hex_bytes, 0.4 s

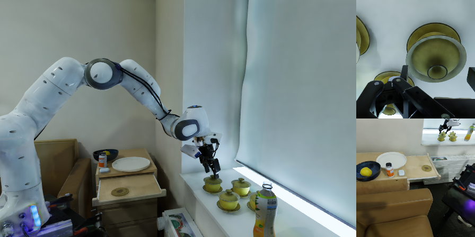R 159 400 966, 25 96 9, -38 1 93, 77. Camera 558, 0 13 99, 100 1 0

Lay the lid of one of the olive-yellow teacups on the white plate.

7FC802801800800800177
